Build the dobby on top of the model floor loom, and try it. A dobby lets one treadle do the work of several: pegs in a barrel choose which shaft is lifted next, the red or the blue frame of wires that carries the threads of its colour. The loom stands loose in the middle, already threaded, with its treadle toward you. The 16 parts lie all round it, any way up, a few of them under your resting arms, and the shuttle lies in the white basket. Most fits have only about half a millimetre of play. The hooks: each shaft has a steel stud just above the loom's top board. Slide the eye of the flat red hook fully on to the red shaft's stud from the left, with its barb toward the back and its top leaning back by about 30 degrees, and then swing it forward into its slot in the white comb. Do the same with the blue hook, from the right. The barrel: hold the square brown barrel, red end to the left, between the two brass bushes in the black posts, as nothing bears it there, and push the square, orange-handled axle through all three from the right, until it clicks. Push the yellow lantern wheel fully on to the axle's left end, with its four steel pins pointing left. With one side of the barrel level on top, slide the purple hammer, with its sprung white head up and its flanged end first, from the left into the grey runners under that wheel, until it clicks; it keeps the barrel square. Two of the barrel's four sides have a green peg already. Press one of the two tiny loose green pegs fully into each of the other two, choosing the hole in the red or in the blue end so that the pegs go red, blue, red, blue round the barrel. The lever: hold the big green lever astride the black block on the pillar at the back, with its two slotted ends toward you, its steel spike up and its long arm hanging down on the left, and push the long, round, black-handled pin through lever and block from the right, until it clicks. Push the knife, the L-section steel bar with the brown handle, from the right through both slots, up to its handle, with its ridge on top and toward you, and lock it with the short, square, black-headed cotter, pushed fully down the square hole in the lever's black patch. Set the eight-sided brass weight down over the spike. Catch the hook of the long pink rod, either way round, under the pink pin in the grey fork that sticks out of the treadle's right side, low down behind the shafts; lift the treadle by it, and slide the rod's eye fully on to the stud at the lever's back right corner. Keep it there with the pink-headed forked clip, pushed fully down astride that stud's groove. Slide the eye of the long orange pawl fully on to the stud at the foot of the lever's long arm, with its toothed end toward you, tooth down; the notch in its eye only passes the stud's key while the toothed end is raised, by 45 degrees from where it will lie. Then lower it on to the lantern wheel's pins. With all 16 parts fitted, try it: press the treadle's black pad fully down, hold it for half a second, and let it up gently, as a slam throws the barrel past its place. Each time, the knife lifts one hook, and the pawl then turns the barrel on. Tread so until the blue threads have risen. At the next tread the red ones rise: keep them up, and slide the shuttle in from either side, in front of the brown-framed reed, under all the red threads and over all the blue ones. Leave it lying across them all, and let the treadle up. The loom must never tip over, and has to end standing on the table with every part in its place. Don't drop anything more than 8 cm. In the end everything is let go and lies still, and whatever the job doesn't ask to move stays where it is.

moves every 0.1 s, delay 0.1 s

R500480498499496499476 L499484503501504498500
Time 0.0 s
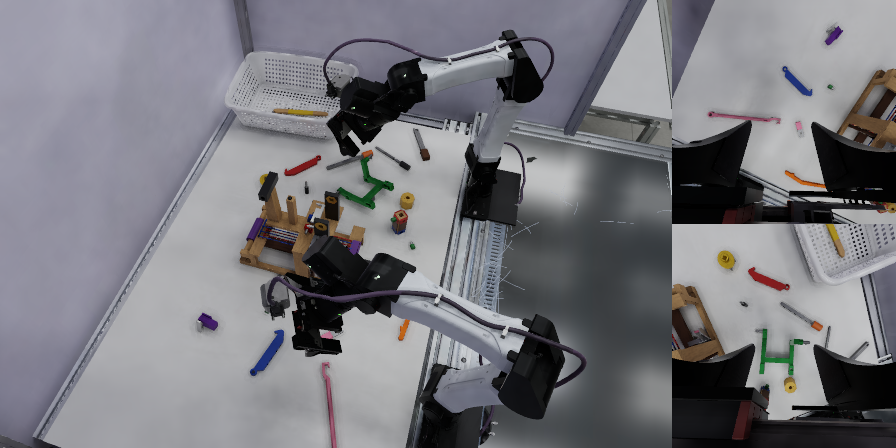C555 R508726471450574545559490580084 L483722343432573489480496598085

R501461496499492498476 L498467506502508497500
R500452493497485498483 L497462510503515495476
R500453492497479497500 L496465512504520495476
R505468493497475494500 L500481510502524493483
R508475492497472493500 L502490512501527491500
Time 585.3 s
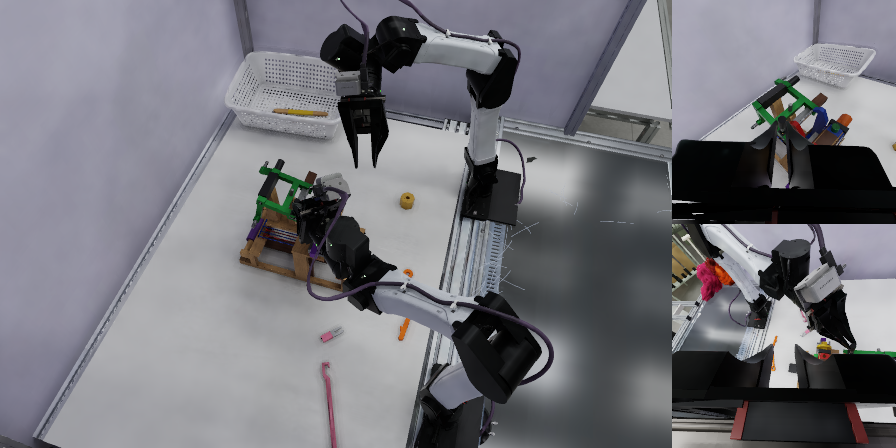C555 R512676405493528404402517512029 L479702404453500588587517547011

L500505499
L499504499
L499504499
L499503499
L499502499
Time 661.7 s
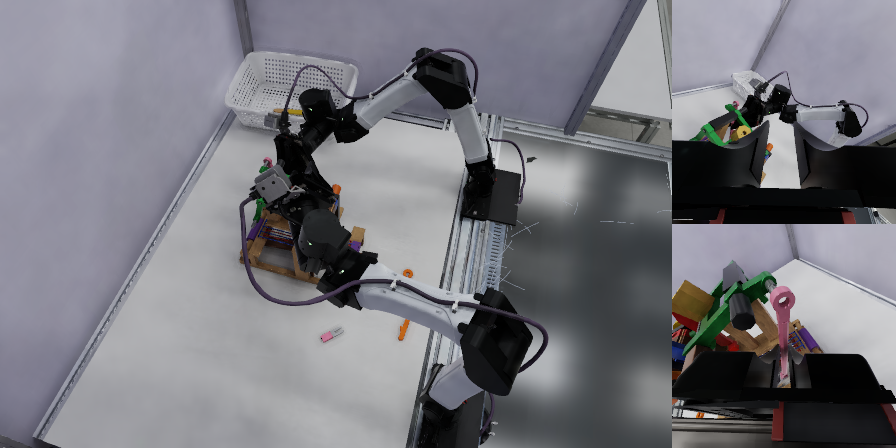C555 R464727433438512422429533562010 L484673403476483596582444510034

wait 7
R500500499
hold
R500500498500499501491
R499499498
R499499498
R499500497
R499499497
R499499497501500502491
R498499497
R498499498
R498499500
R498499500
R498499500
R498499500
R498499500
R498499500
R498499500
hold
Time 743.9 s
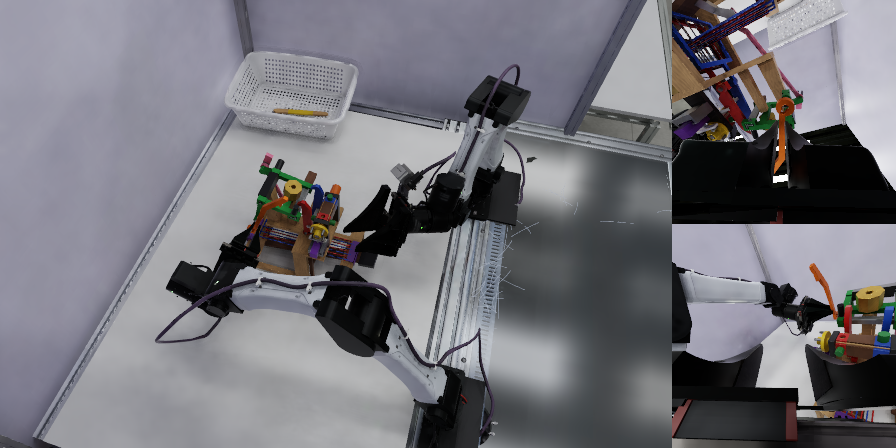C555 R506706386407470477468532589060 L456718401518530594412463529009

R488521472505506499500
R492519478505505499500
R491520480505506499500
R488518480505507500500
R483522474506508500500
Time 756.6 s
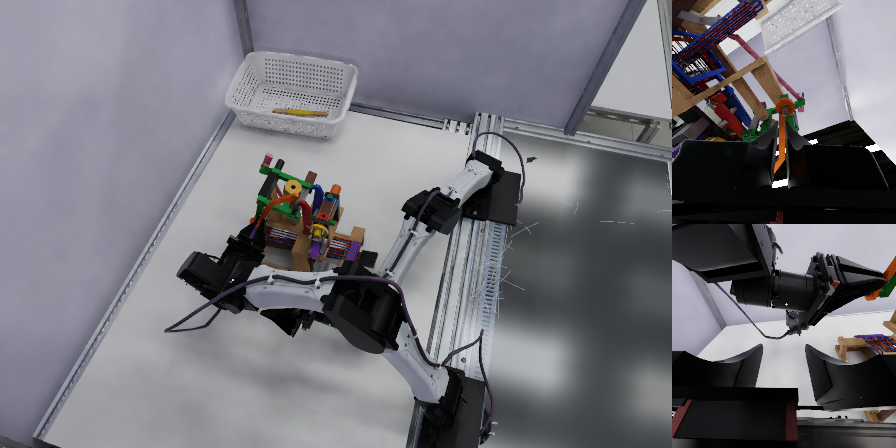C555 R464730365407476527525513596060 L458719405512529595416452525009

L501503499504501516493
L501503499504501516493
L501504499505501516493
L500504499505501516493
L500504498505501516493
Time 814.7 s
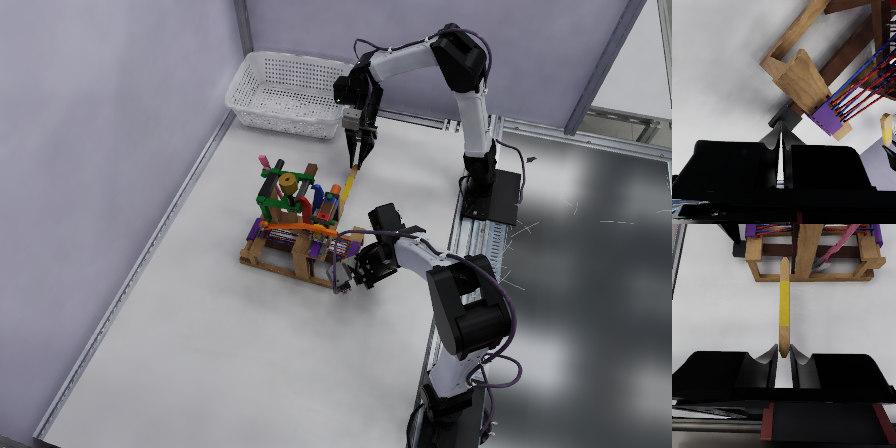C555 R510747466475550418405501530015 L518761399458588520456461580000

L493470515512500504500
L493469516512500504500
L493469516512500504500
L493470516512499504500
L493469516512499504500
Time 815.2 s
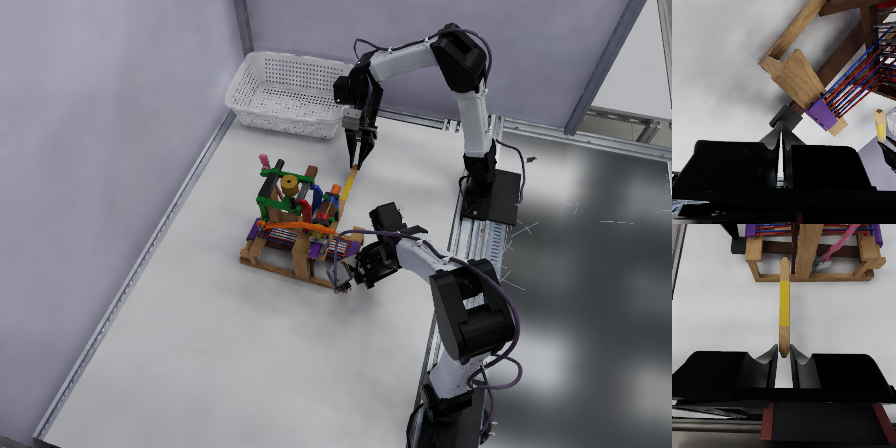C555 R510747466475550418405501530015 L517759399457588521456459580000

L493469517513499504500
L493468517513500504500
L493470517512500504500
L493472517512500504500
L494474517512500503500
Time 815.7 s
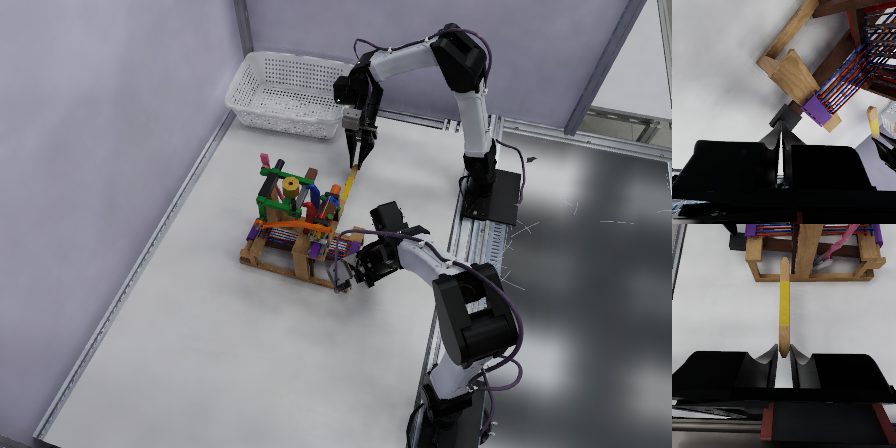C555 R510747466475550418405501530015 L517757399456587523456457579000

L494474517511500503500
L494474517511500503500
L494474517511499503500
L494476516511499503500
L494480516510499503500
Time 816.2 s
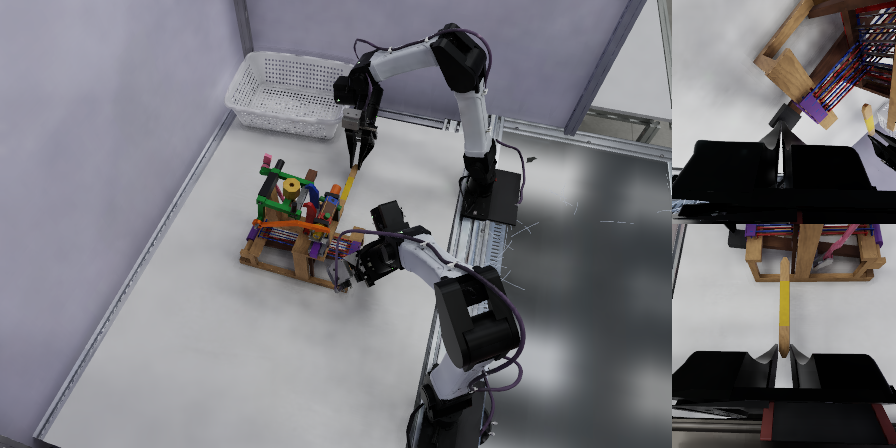C555 R510747466475550418405501530015 L517754399455586525457455578000

L495486514507499502500
L496491511505500501500
L496492509504500501500
L497495507503500501500
L499498504
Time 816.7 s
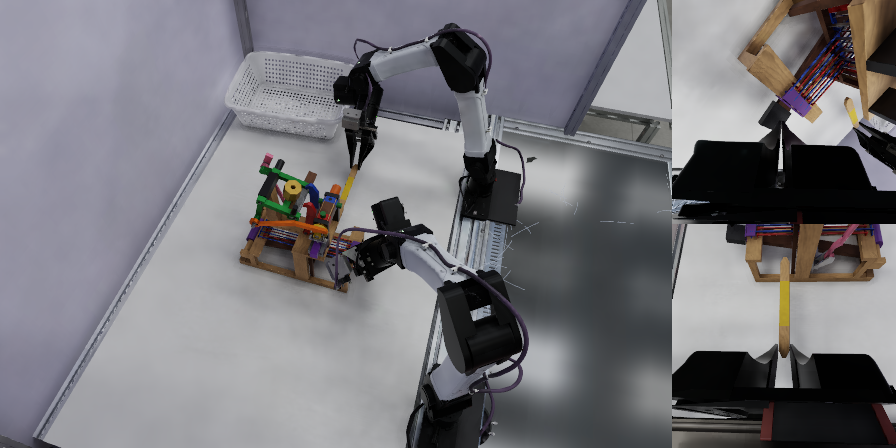C555 R510747466475550418405501530015 L516750402453583530458449575000

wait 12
L500503499
L500505498499500499500
L501510498497500498500
L501513497496500498500
L501516497495500498500
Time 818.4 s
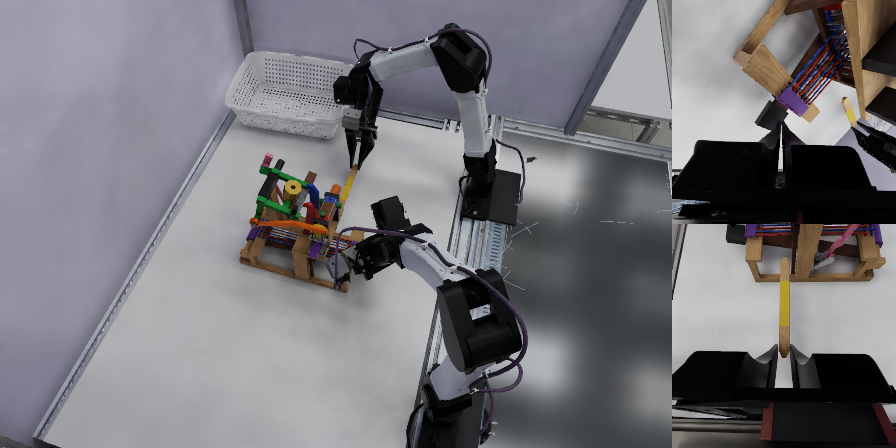C555 R510747466474550418405501530015 L516751403453583530458449575000

L501515496495499498500
L501514496496499498500
L501517494495499498500
L502522492493500497500
L503524490492500497500
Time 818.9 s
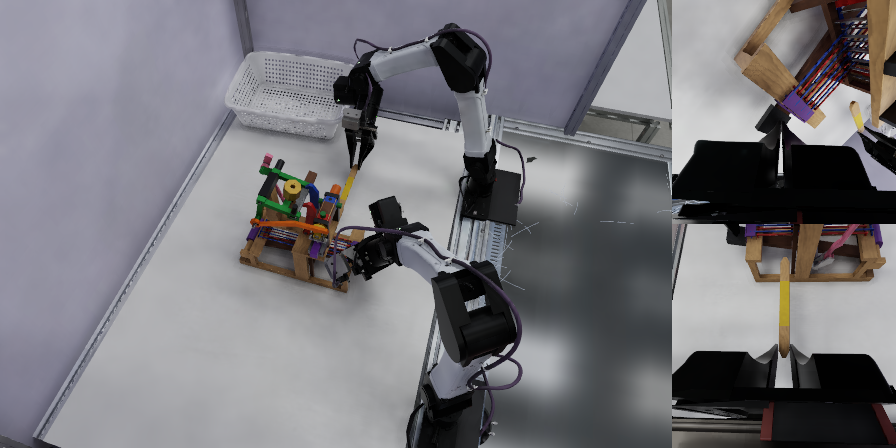C555 R510747466474550418405501530015 L516754404454584528457451576000

L504525488491500497500
L504524487491500497500
L503520487492499497500
L504519487492499497500
L504518486492499497500
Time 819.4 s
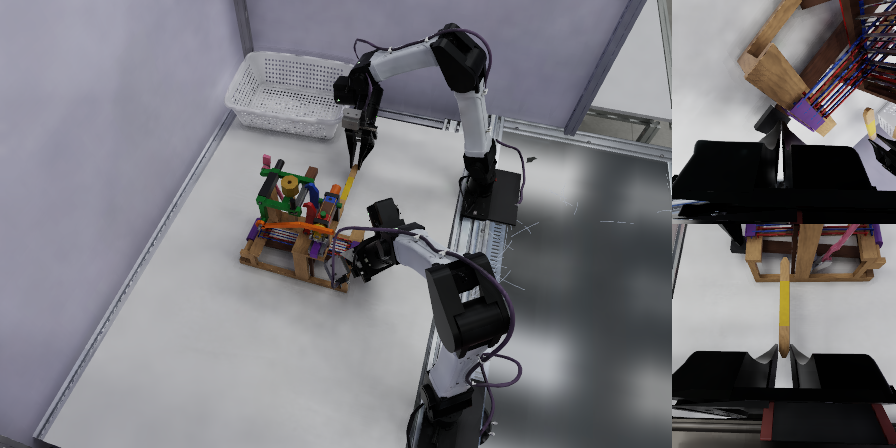C555 R510747466474550418405501530015 L516759404456586525457455578000

L504520485492499497500
L504521485492499497500
L504521484491499497500
L505522483491499497500
L505519483492499497500
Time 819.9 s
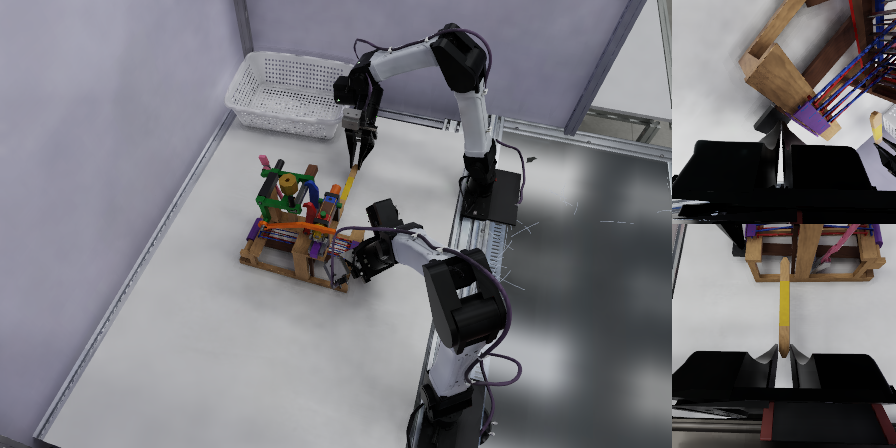C555 R510747466474550418405501530015 L516761404457587523456457579000

L504517483492499497500
L504516483492499498500
L504516483492499498500
L504515483492499498500
L504515483492499498500
L504514483493500498500
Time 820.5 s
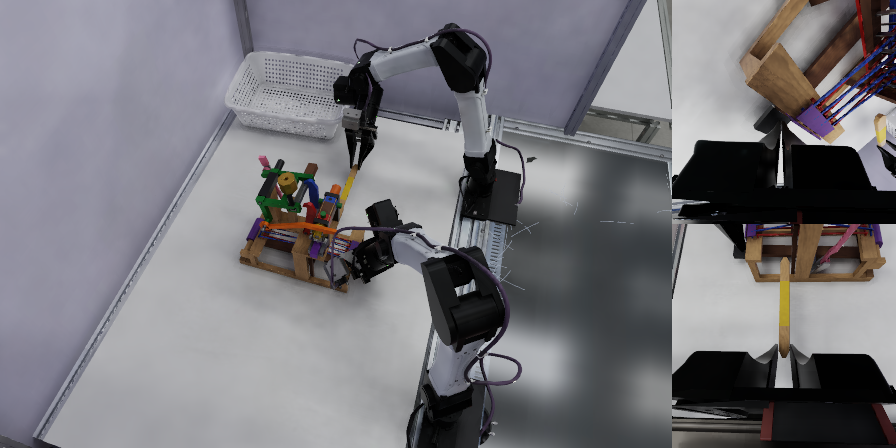C555 R510747466474550418405501530015 L516762404457587523456458579000

L504512485493500498500
L504510485494500498500
L504509486494500499500
L503508488495500499500
L502505492497500499500
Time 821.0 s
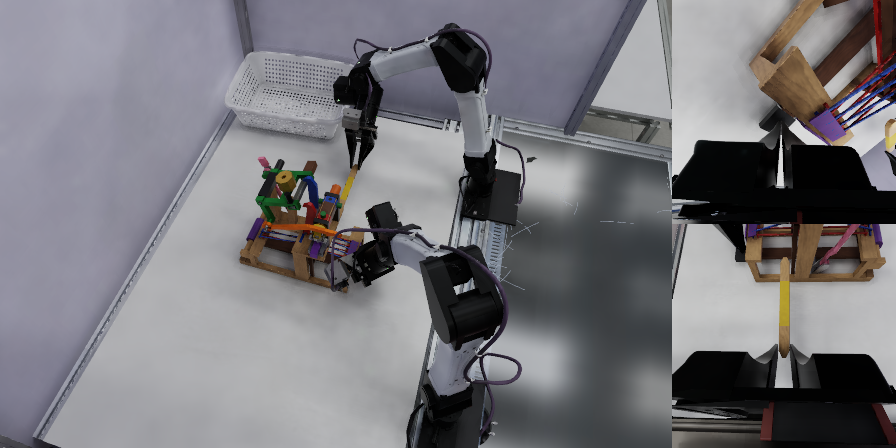C555 R510747466474550418405501530015 L517764402458589519455461580000

L500502496
L500502496
L501502496
L501502496
L500501496
L500500496
L500499497499500500500
L500499497
L500497497
L500496498500500501500
L500495498
L500493498501500501500
L499491499
L499489500502500501500
L499487500503500502500
L499485501504500502500
L498483502505500502500
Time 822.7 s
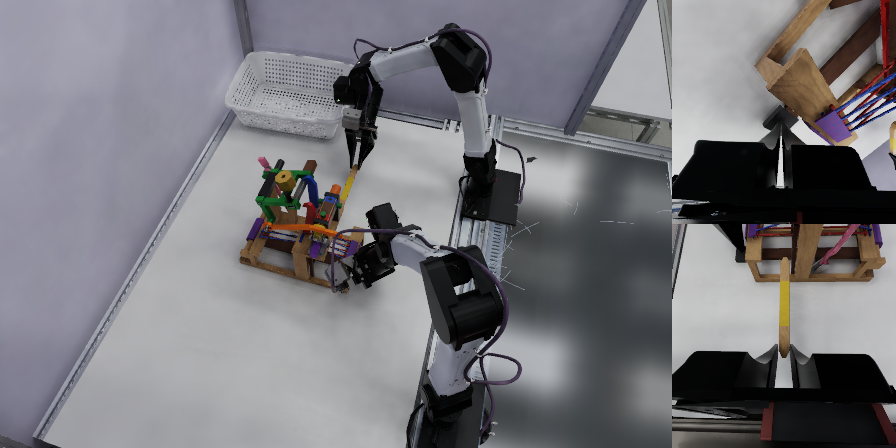C555 R510747466474550418405501530015 L517765401458589518455462581000

L497481505506500503500
L497480507506500503500
L496479508507500503500
L496478509507500503500
L496477510508500504500
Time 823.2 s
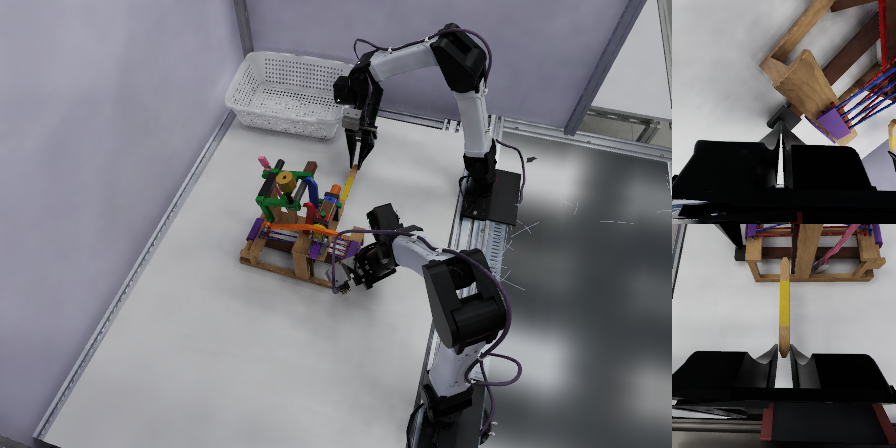C555 R510747466474550418405501530015 L517763400458589518455462581000

L496476511509500504500
L495475511509500504500
L495475511509500504500
L495475512509500504500
L495475512510501504500
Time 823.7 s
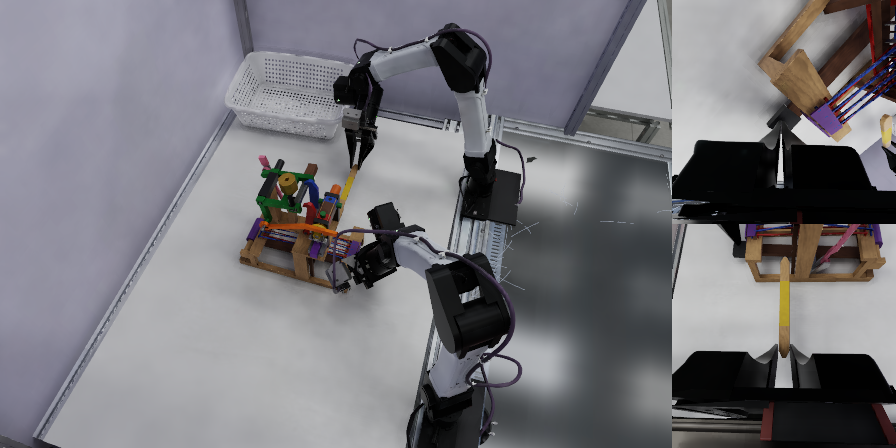C555 R510747466474550418405501530015 L517761399458588520455461580000

L495474513510500504500
L495472514511500504500
L495472515511501504500
L494471515511501504500
L494471515511501505500
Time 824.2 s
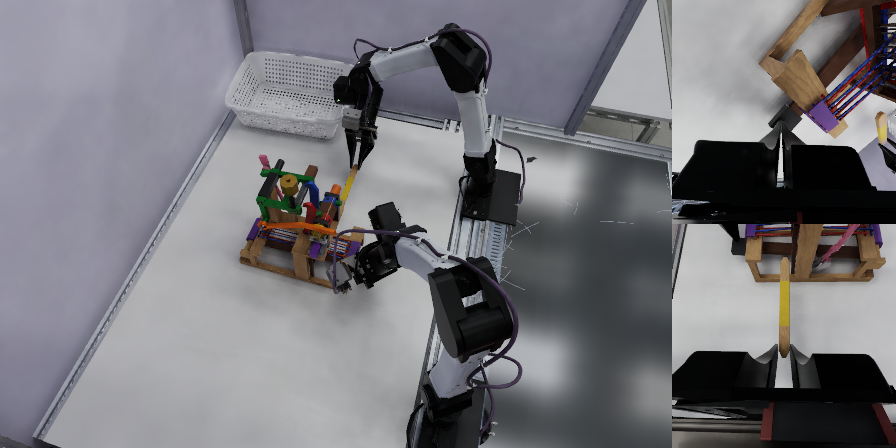C555 R510747466474550418405501530015 L517759399457588521455459580000

L495471515512501505500
L495471516512501505500
L495471516512501505500
L495471516512501505500
L495473516511501504500
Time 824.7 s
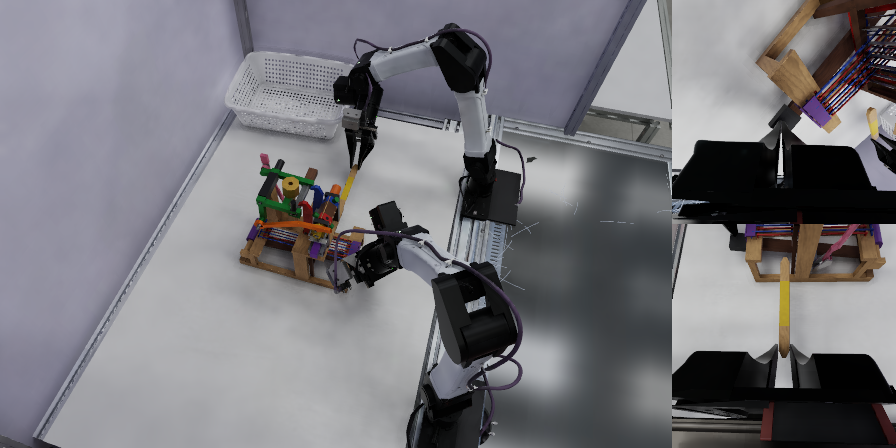C555 R510747466474550418405501530015 L517757399456587523455457578000

L495474516511501504500
L495476516510501504500
L495476516510501504500
L495477516510501504500
L495477516510501504500
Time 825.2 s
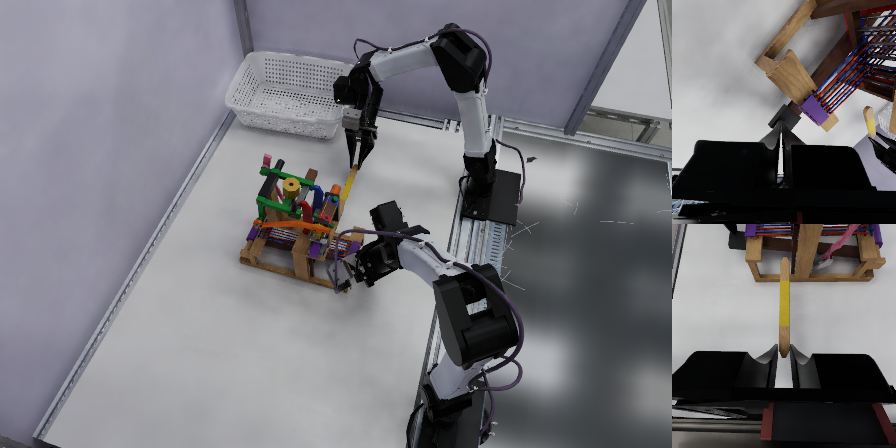C555 R510747466474550418405501530015 L517756399456587524456456578000

L495478516510501504500
L496482515508501503500
L497488512506501502500
L497491510505500501500
L498492509504500501500
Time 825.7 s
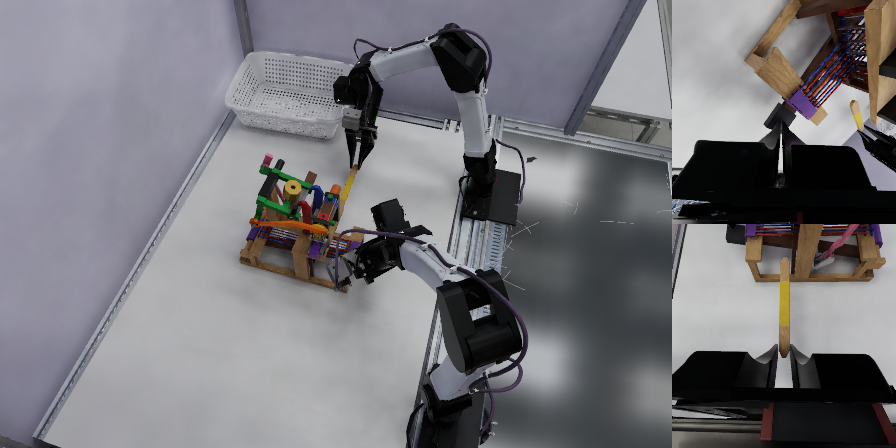C555 R510747466474550418405501530015 L516752401454584528457451576000

L498493508503500501500
L499494506
L500497503
hold
L501502499
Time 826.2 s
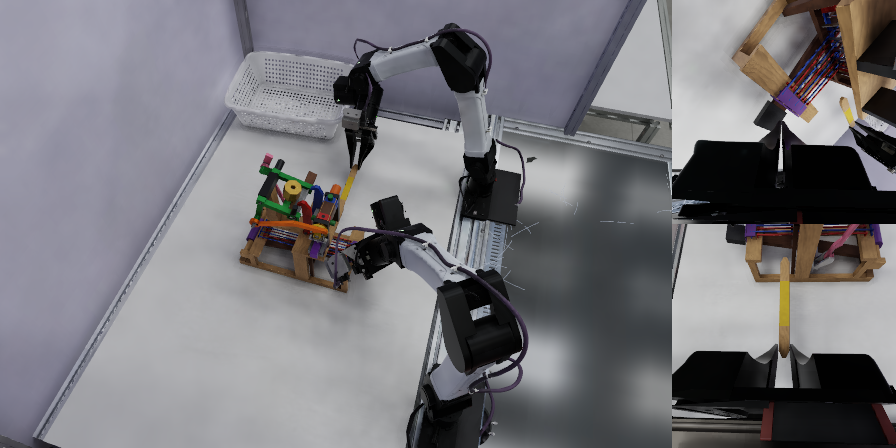C555 R510747466474550418405501530015 L515750403453582531458448574000

L501502499
L501502499
L501502499
L501502499
L501502499
L501502499
L500502498
L500502498
L500502498
L501504498
L501505498499500499500
L501510497497500498500
L501514497496500498500
L502518497495500498500
L503522496494500497500
L502522496493500497500
L502521495494500497500
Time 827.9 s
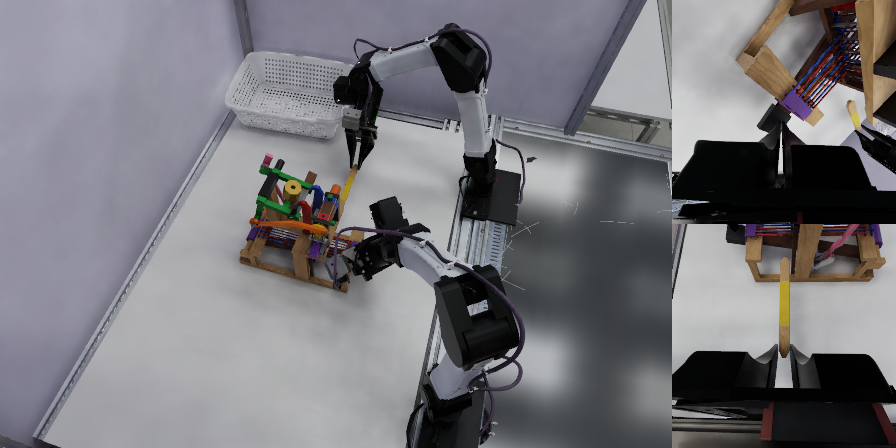C555 R510747466474550417405501530015 L516753403454584529457451576000

L503521495493500497500
L503523494493500497500
L504526492492500497500
L504526491491500497500
L504522491492500497500
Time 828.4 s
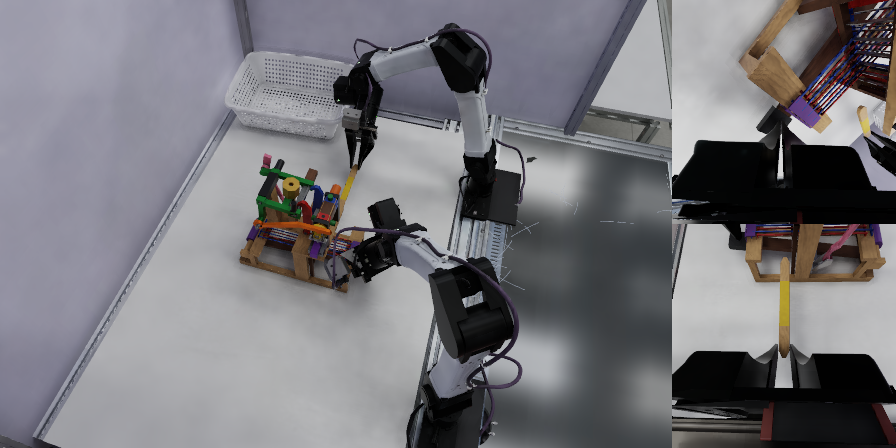C555 R510747466474550418405500530015 L516757403455585526457454577000

L503521490492500497500
L503520489492500497500
L504521489492500497500
L505523488491500496500
L505523488491500496500
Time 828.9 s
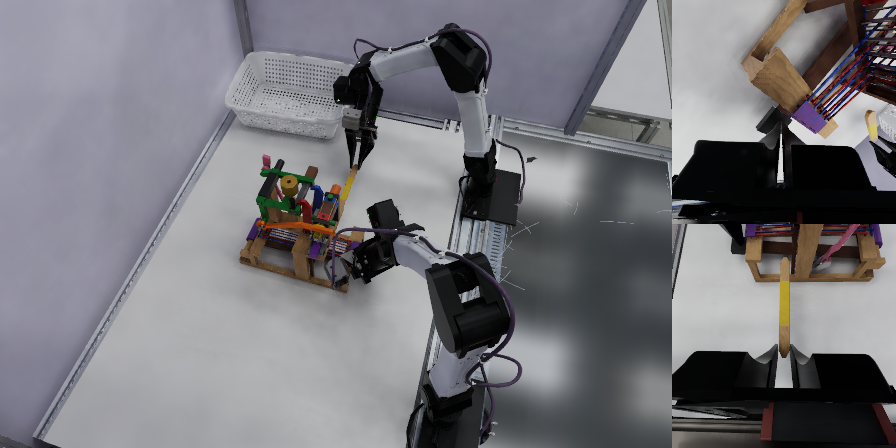C555 R510747466474550417405500530015 L516759403455586524456456578000

L505523487491500496500
L506521487491500497500
L506519487492500497500
L505517487492500497500
L504517487492500497500
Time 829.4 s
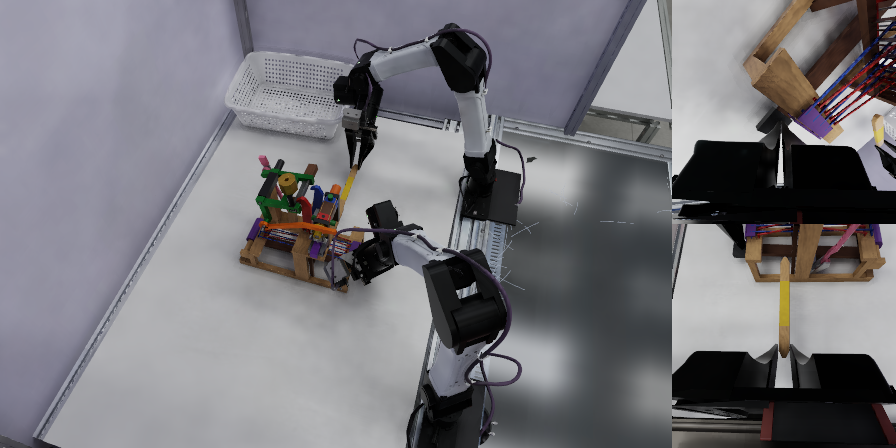C555 R510747466474550417405500530015 L516761403456587523456457579000

L504517487492500497500
L505517487492500497500
L505515487493500497500
L504511489494501498500
L504507490495501498500
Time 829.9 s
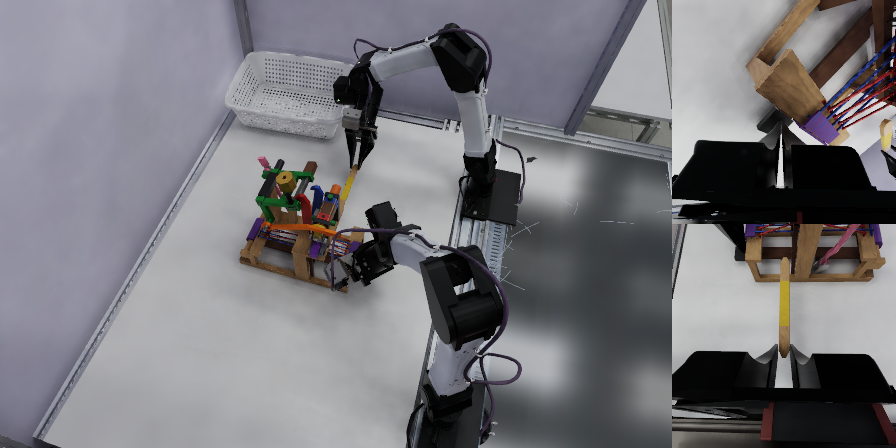C555 R510747466474550417405500530015 L516764403457588521455459579000

L504506490496501498500
L504506491496501498500
L503504493497501499500
L503504495
L502503497
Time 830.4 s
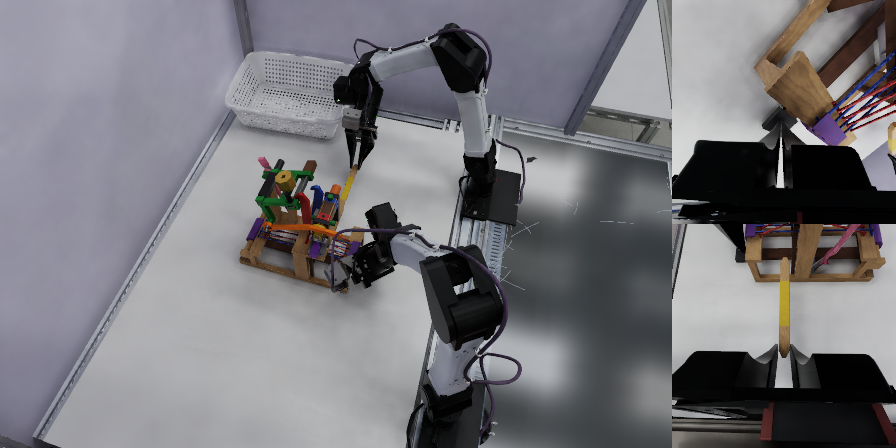C555 R510747466474550417405500530015 L516765401458589518455462581000

L502502498
L502502498
R499500497 L502503498
R498500494 L501503497
R498500493 L501503497
R498500491 L501503497
R499500490 L502502498
R498499491 L502502498
